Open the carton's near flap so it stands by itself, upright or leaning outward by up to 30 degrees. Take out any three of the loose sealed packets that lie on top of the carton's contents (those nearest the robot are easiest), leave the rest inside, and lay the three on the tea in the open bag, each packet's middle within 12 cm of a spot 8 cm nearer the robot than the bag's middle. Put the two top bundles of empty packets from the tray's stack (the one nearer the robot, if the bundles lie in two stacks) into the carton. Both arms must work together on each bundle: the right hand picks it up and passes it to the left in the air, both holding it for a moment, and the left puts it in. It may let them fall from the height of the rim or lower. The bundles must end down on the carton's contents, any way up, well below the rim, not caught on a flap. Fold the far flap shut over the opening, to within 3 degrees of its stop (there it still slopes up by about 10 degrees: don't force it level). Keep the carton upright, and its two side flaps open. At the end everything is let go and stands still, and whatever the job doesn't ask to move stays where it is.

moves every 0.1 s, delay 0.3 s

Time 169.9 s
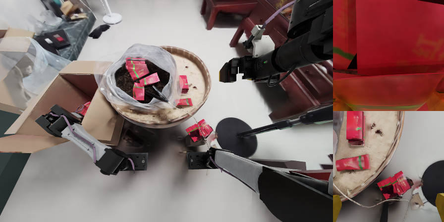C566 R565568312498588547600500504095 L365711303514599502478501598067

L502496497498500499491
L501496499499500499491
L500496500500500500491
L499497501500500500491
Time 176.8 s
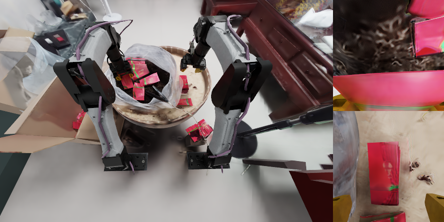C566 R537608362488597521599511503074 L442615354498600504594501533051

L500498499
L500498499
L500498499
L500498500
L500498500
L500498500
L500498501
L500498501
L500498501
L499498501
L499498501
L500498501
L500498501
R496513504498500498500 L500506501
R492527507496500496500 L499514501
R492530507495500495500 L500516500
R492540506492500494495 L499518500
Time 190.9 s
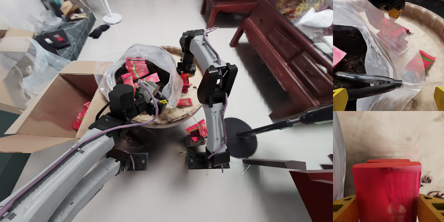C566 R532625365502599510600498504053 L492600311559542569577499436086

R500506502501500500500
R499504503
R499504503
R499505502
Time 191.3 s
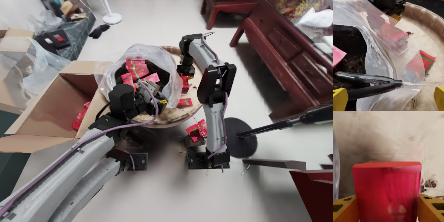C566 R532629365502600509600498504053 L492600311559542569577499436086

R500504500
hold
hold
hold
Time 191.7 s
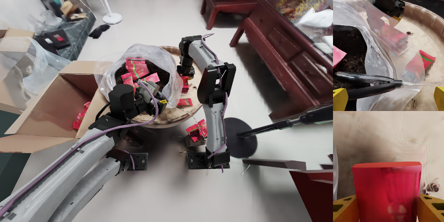C566 R532630366502600509600498504053 L492600311559542569577499436086

hold
hold
hold
hold
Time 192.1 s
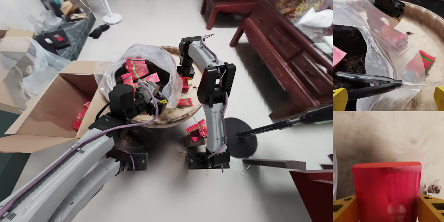C566 R532631366502600510600498504053 L492600311559542569577499436086

hold
hold
R500499500500500500514
R500499500500500500512
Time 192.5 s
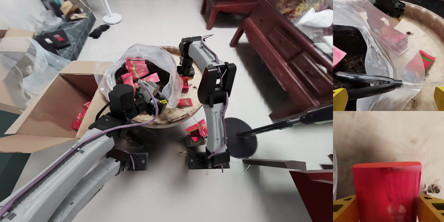C566 R532630366502599510600498504053 L492600311559542569577499436086

R500500500500500500507
hold
hold
hold
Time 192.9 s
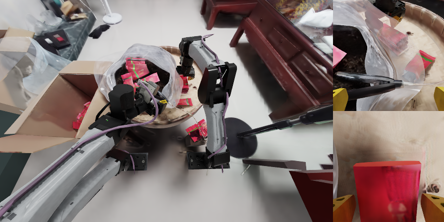C566 R532630366502599510600498504065 L492600311559542569577499436086

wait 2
R500499500
R500498500
R500498500
R500498500
R500498500
R500498500
R500497501
R500498501
hold
R500503499
R500503499
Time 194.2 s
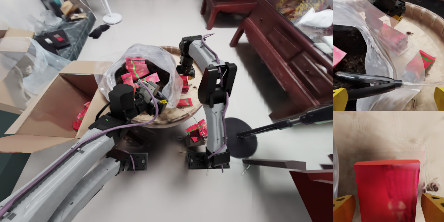C566 R532629366502599511600498504065 L492600311559542569577499436086

R500503499
R500503499
R500503499
R500503499
R500503499
R500503499
R500503499
R500503499
R500502500
R500502500
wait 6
R500501500499500500495
R500501500500500500495
R500501500500500500491
R500502501500500500491
R500502501500500500491
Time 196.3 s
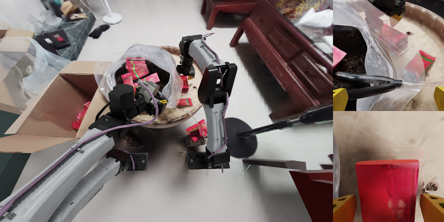C566 R532629366502599510600498504062 L492600311559542569577499436086

R500502501500500500491
R500502501500500500495
R500502501500500500495
R500502501500500500495
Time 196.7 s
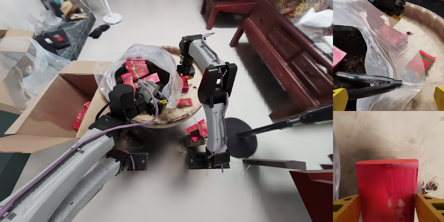C566 R532629366502599510600498504053 L492600311559542569577499436086

R500502501500500500506
hold
hold
hold
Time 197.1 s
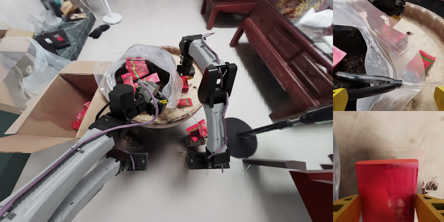C566 R532629366502599510600498504053 L492600311559542569577499436086

hold
R501493500
R501483499
R507472496502501500500
R514462491503502500500
R523451483504504501500
R531436478507507501500
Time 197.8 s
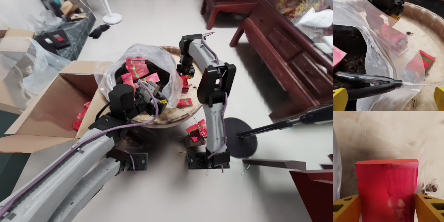C566 R532628367502599511600498504053 L492600311559542569577499436086

R525428467508513501500
R514431458507519501500
R496443446503525501500
R485454437500530500500
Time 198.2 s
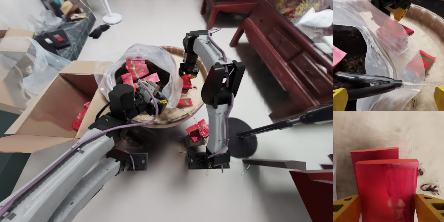C566 R537621362502599510600498500053 L492600311559542569577499436086

R468468439497532500500
R459476444496534500500
R455486459496533501500
R456494466496532501500
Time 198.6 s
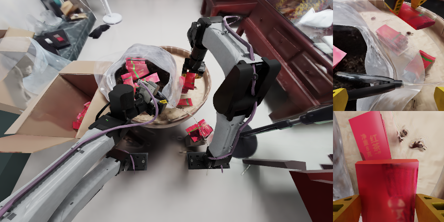C566 R535606347503599512598499478053 L492600311559542569577499436086

R463496474497528500500
R467497481497525500500
R477498486497520500500
R485498488497516500500
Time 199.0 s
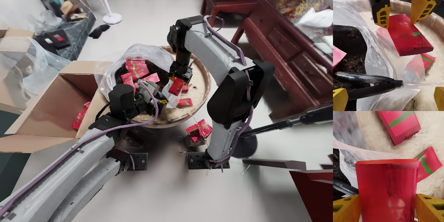C566 R518604336504600507589500454053 L492600311559542569577499436086

R495495489498511500500
R500492491499507499500
R502491492499504499500
R503491493
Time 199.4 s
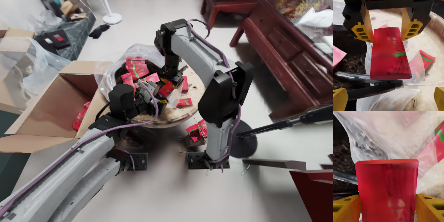C566 R509606334505600504580499440053 L492600311559542569577499436086

R502492493
R503494493
R502494494
R502494496
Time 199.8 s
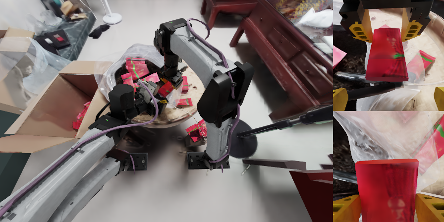C566 R508605333505600504577499436053 L492600311559542569577499436086

R501494498
R501494499
R501495500
R501496500
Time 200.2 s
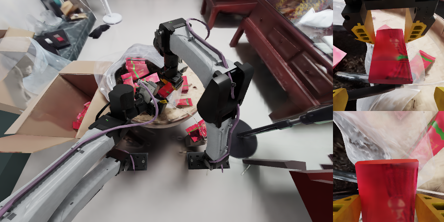C566 R509605331506600501577497436053 L492600311559542569577499436086

R501496500
R501496500
R501496500
R501498500
hold
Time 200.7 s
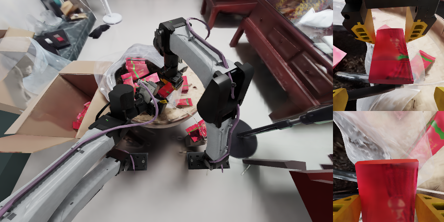C566 R509605331506600502577497436053 L492600311559542569577499436086

R501502501
R501503501
R500503501
R500503501
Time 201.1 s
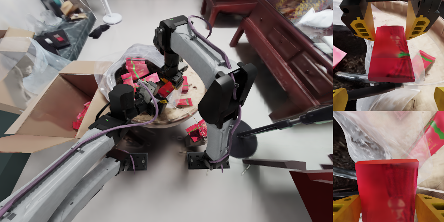C566 R509603331505600503577498436053 L492600311559542569577499436086

R500502501
R500502500
R500502500
R500502500
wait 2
L506504507
L510507513
L513509517
L509504513
L507497512503498498495
L507496512503498498495
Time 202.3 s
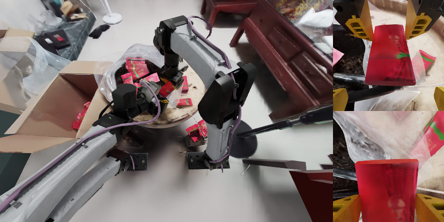C566 R509603331505600503577498436053 L494603313559543568576498435086

L507499512502499498491
L507501511501499499494
L506500510
L506500509
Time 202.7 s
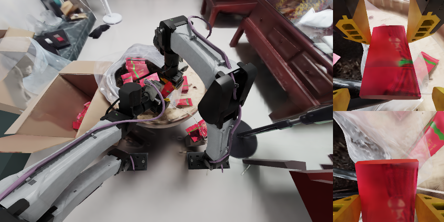C566 R509603331505600503577498436053 L496604316559543569576499435080

L506500509
L504501507
L503500505
L502499503
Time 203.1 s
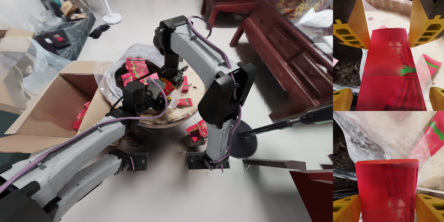C566 R509603331505600503577498436053 L498605318559542569576499435076

L502499502
L501500502
hold
hold
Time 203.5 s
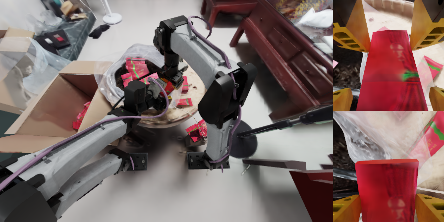C566 R509603331505600503577498436053 L499605319559541569576499435076

L500500500500500500495
L500500500500500500495
L500500500500500500491
L500500500500500500491
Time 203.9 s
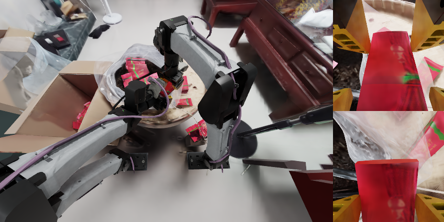C566 R509603331505600503577498436053 L499605320559541569577499436075

L500500500500500500491
L500500500500500500491
L500500500500500500491
L500500500500500500491
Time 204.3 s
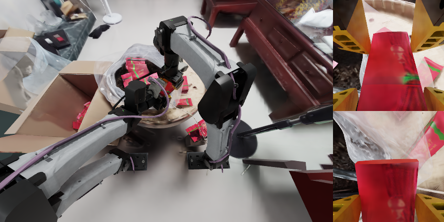C566 R509604331506600503577498436053 L499605320559541569577499436063

L500500500500500500491
L500500500500500500491
L500500500500500500495
L500500500500500500495
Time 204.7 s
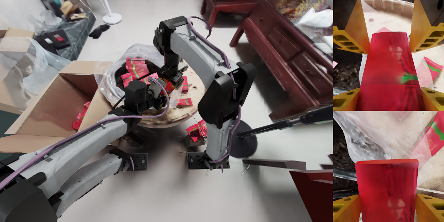C566 R509604331505600503577498436053 L499605320559541569577499436053

L500500500500500500495
L500500500500500500506
hold
hold
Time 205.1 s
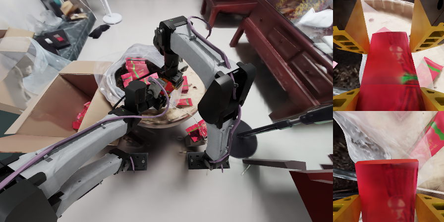C566 R509604331505600503577498436053 L499605320559541569577499436052

R500500500500500500518
R500500500500500500518
R500500500500500500511
hold
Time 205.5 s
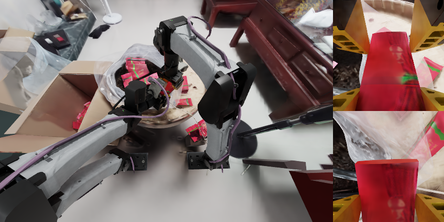C566 R509604331505600503577498436056 L499605320559541569577499436052

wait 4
R502493503504500502500
R505485506507500504500
R514480512510501505500 L494498493
R522471518513500506500 L487497485
R541471529513495505500 L472494475499497500500
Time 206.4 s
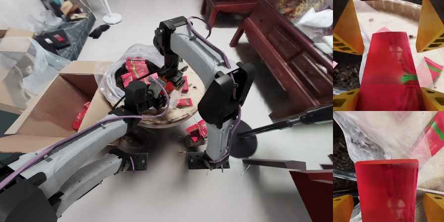C566 R509604331506600503577497436070 L499605320559541569577499436052

R556477537512490503500 L458497466497495501500
R557487537510479500500 L438503472492487503500
R553492534509470497500 L423508482487479504500
R536496531510462496500 L420513487483477504500
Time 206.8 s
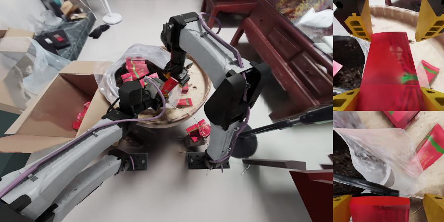C566 R516601336502600509577504437070 L496600316560537571577499436053

R525500532510459497500 L422511488482477503500
R513509534509461498500 L424504489484477502500
R506518537507464500500 L426500489485478502500
R498525539505470502500 L427500490485478501500
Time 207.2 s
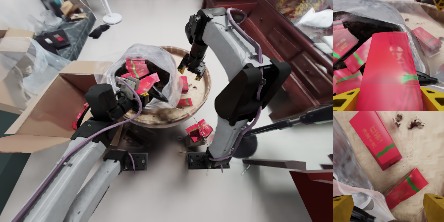C566 R534600345502599515590505456070 L469596315537541583592498460053

R491525539505474503500 L427500492486478500500
R488515533506480505500 L427505494486478499500
R490507527506485505500 L427507495486478498500
R493498520507491505500 L426510497487478498500
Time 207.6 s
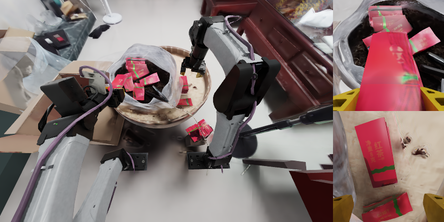C566 R537608354499599515599503487070 L441591316508550586600498492053

R495493515506495504500 L424511499488478498500
R497492511505497504500 L423517501488478497500
R498492510505498504500 L423522503488478496500
R498494509504498504500 L423524504489478496500
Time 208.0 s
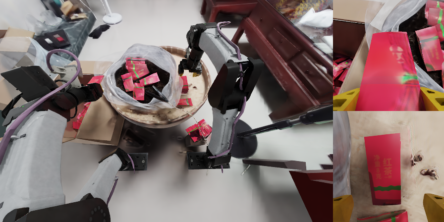C566 R535614359496599515600504501070 L415592318487561578598496520053

R498494509504499504500 L423526504489477495500
R498494508504500503500 L422526505490477495500
R499496507503500502500 L422528505490476495500
R499497504 L430540503490478494500
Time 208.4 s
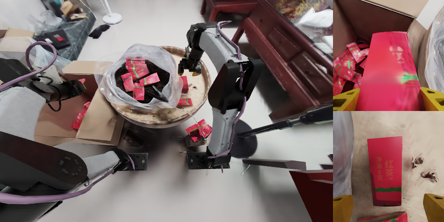C566 R534613360494599516600505503070 L389598322472571565591497542053

R500498502 L438552501489479492500
L454568498489482491500
L465578498490485492500
L479584496492489493500
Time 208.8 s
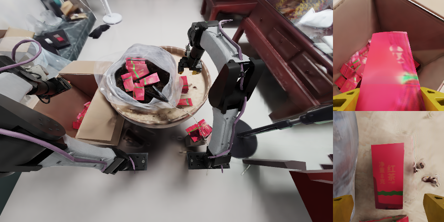C566 R534612362492598519600507503070 L363607328461576552579498562053

L485584499494491495500
L487580501496493497500
L489579502497494497500
L491572502497495497500
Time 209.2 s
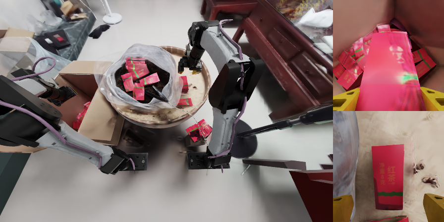C566 R534612362492598520600507503070 L353632330462584538570499571053

L492564503497496498500
L492550503498496499500
L493541503499497499500
L496532500499497499500
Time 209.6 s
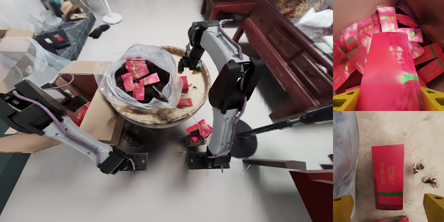C566 R534612362492598520600507503070 L350658331464588532566499575053

L499527499498498499500
L502519496498499498500
L502513496498499498500
L503509495498499498500
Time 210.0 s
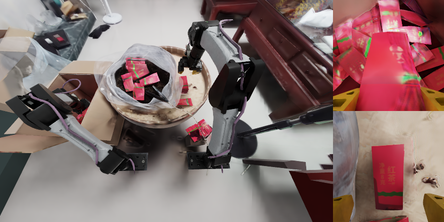C566 R534612362492598520600507503070 L348669332463588531564499577052

L504509495498499498500
L505510494497499498500
L506511493497499497500
L506511493497500497500
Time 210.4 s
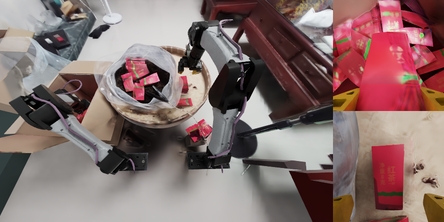C566 R534612362492598520600507503070 L347671333463587532564499577052

L505509494497500497500
L505506495498500498500
L504503497
L502501498
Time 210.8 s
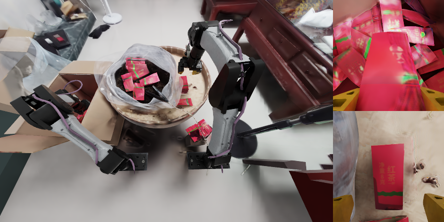C566 R534612362492598519600507503070 L347672333463588531563499578052

L502501498
L502501498
L502501499
L502501499
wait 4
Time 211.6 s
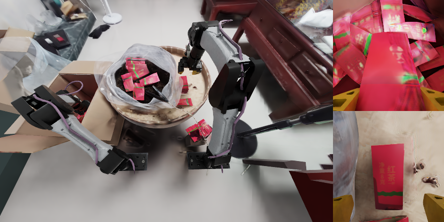C566 R534612362492598519600507503070 L348673332464589530563500578052

L499498500
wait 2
L499498501
L499498501
L499498501
L498497501500500501528
L498496502500500501528
L497496502500500501516
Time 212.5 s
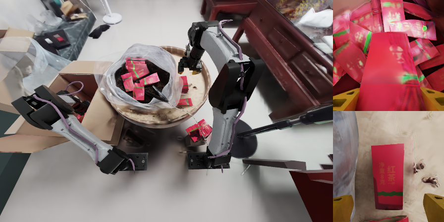C566 R534612362492598519600507503070 L348674331465589529563500578052

L497496501
R498510503499500500500 L501482499501501501500
R497520505497500499500 L504467496502503502500
R497527507496499498500 L506456495503504503500
